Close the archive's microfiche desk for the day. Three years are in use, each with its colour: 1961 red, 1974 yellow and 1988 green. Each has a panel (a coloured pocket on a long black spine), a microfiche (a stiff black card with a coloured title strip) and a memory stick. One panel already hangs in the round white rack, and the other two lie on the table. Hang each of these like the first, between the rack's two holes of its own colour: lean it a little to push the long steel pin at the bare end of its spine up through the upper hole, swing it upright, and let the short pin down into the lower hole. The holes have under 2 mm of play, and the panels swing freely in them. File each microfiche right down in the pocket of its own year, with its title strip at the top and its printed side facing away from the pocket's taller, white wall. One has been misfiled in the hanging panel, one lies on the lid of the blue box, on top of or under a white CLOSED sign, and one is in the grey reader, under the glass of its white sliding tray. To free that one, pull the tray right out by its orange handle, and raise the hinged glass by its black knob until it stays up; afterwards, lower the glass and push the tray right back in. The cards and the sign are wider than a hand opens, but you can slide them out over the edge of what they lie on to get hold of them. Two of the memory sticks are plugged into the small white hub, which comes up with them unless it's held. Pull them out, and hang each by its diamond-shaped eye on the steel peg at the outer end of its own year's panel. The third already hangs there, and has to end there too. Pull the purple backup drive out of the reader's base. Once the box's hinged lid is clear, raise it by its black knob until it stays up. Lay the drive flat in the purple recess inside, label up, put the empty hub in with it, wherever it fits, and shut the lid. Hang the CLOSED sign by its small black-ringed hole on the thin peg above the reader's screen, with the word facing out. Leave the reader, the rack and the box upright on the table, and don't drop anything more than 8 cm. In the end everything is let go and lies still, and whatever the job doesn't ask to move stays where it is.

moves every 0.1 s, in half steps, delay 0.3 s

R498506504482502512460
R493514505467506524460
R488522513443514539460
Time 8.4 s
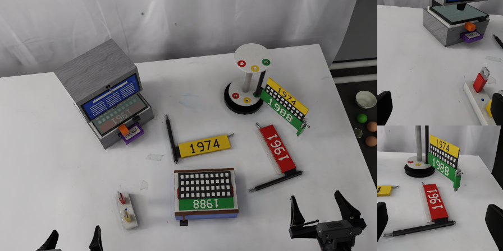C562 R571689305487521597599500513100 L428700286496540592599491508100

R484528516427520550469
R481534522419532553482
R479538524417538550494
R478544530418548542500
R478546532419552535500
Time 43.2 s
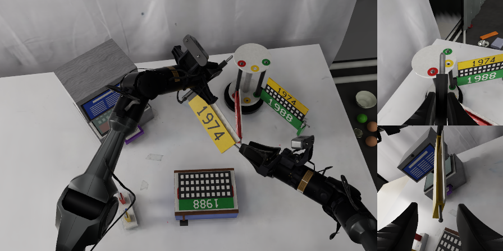C562 R530674330421517559551572547039 L515657376572544553552516416012

R502494502 L511474489503502494490
R502494502 L511474489503502494490
R502494502 L509476489
R502496502 L507478491
L504486497
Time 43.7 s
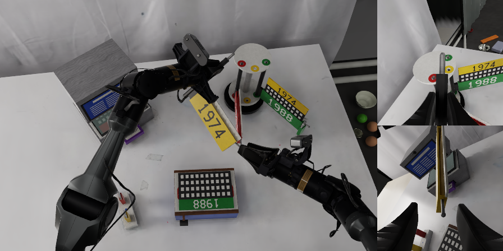C562 R530674330420517558549574546039 L516655376573542554552517416012

L500496500
hold
L500504502
L500504502
L500504500
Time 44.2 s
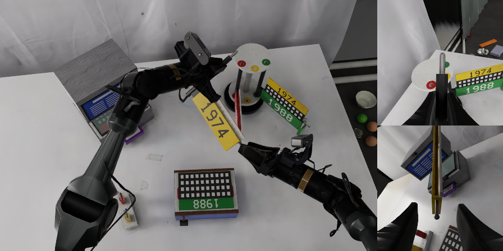C562 R530673330420517558549574547039 L517652374575539554551518416012

L500504500
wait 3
L500504502
R486500512502500500500 L500504502
R475498523504500498500
R466500530
R466504534
R468508532
R470510529
R475508521
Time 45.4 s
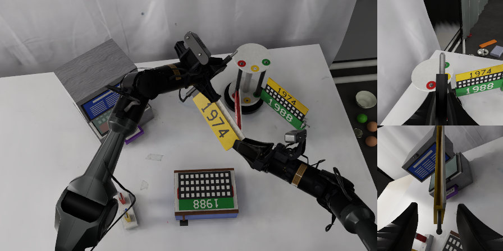C562 R527673333419515557548573549039 L517652374575539554552517416012

R480506516
R489504511
R495504505
R500504502
hold
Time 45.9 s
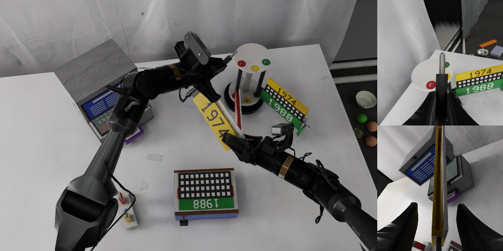C562 R521674338420515558549573548039 L517652375575539554552517416012

R500504502500500498461
R500504502500500498461
R498502500500500498476
R498500500500500500489
R500500500500500500489
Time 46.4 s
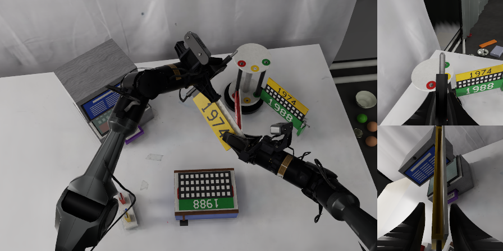C562 R520674338420516558549572548018 L517652375575539554552517416011

R500500500500500500489
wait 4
L500500498500500500523
L500500498500500500523
L500500500500500500517
R498496498
R498496498
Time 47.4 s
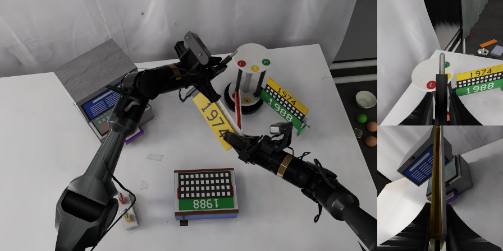C562 R520675339420516558550572548011 L517652375575539554552517416023

R498496498
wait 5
R519512508503508492490 L482492486
R538526517504516484490 L463486473
R571548529503528472490 L450478462500500500500
R600564538502540464490 L440472463500496500500
R618572540499544460490 L432482449492488503500
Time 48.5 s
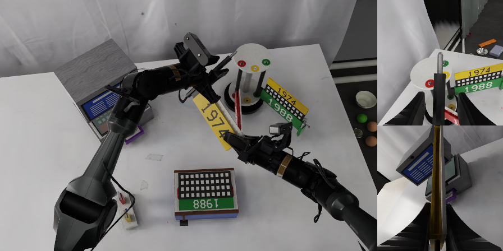C562 R521675339421517559551571548011 L516652373575540553551516416033

R625572535497544457490 L429494435485480504500
R620572527493540457490 L422508414479472506500
R612574520489536458490 L415518403477464507500
R590586505486518452490 L408524396481462506500
R569600492483502444490 L408526392485462506500
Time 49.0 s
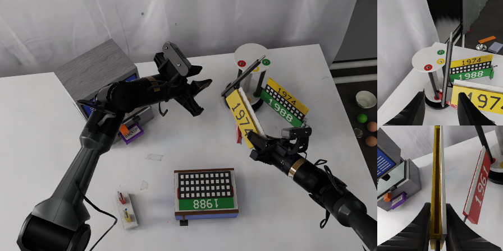C562 R540688345444533576577555533011 L505648361571543555556513418033

R546602485483484438490 L409528388492464503500
R532600482486470434490 L411528388496464500500
R524572503490472446490 L409528388502466496500
R517548524495478459490 L409528386507468495500
R513520544499488478490 L409528386513472492500
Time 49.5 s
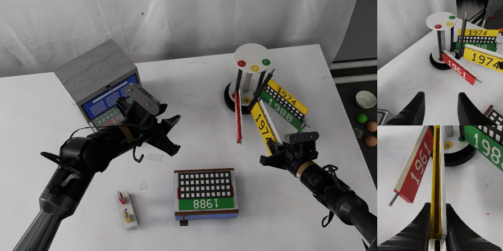C562 R554704346464555575593526526011 L486651337554553566575507434033

R508506549501494488490 L411528388518474488500
R506504533501498494490 L420526400522478485500
R508506515 L428524409524480483500
R508506503 L446520433522486485500
R508506501 L462514451518490488500
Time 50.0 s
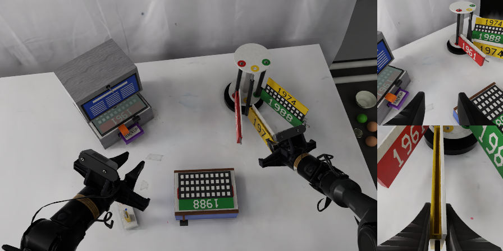C562 R555710351466563570592507538011 L467656312541544579587506452033

R508506501 L479504475511496493500
R508506501 L493506491
R508504503 L498504500
R506502503 L498504502
R504502502 L500504502
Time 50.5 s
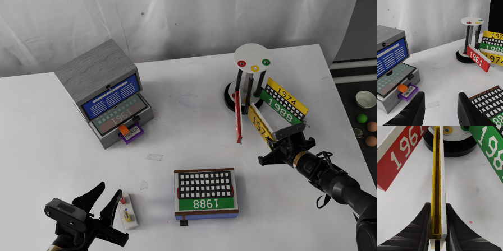C562 R555711352467563570592506538011 L457658299538529588591503460033

L500504502
L500504502
L498502502
L500502502
hold
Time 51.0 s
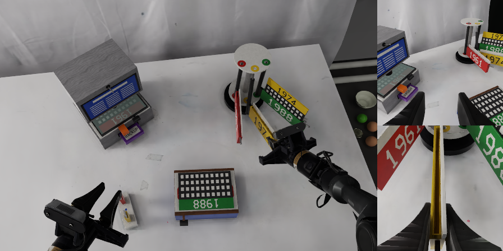C562 R556711353468564570593506537011 L457658299538529588591502459033

R500494502
R501488506502502502490
R501488506
R502492502
R500486502
R500480504
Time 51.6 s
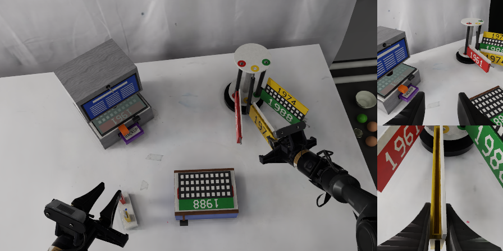C562 R556711353468564570593507537011 L457658299538529588591503460033

R500474504
R500470504504500500490
R500470504
R500472504
R502480504
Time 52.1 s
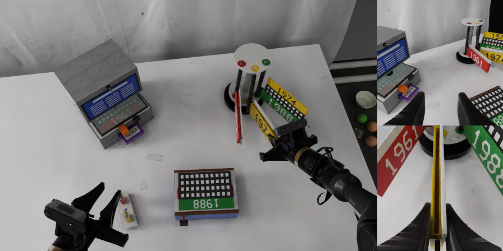C562 R556709354468564570593507536011 L457658299538529588591503460033

R502486502
R502490500
R502490500
R502490500
R502492500
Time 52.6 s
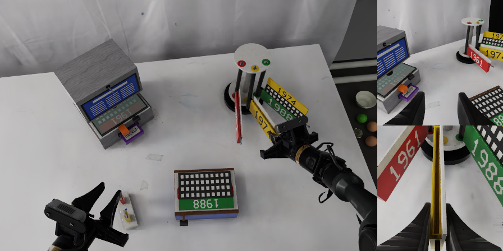C562 R556706354467563570593507537011 L457658299538529588591503460033

R502494500
R500496500
hold
R500500504506500499490
R501504508510500499490
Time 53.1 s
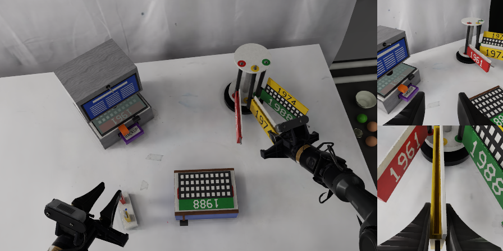C562 R556705355467563571593507537011 L457658299538529588591503460033

R499512510512500499490
R497516512514500504490
R494518513513500506490
R494518515515500506490
R495514509512500503490
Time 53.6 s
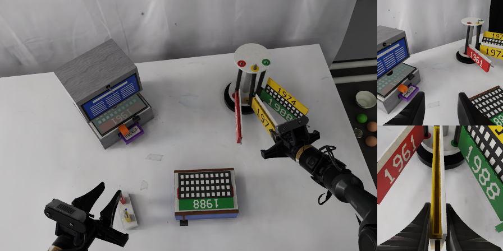C562 R557705356469560574593502537012 L457658299538529588591503460033

R497508506508500503490
R496514502
R494522499
R494520499
R496516498
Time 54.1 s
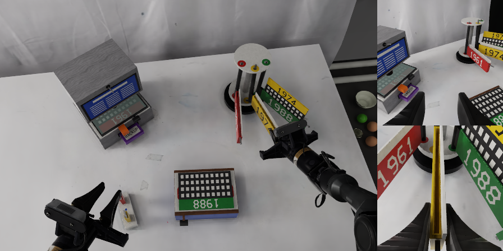C562 R557708358469555578593499537011 L457658299538529588591503460033

R496512498
R497512496
R496514498
R496516500501500506490
R496518500
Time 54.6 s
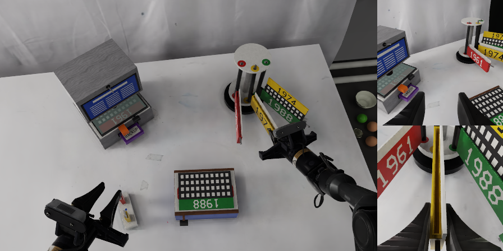C562 R557709358469554578593500537011 L457658299538529588591503460033

R496518500
R498518500502500502490
R498518500
R498518500502500502490
R498518500
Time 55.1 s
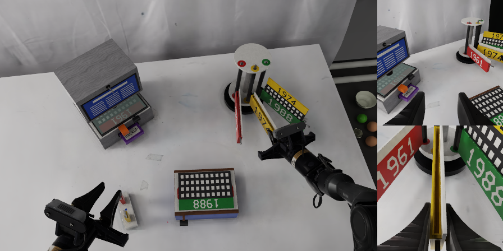C562 R556710359468551579593501537011 L457658299538529588591503460033

R498516498
R498512498
R500512498
R500510498
R500510496
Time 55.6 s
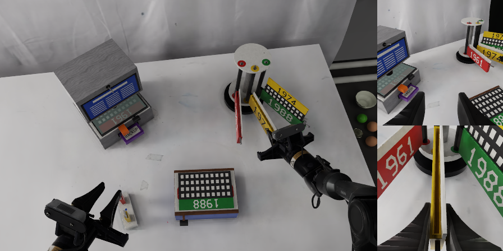C562 R556711359467550580593501537011 L457658299538529588591503460033

R500510496
R500508496
R500508496
R500506498
R500504498
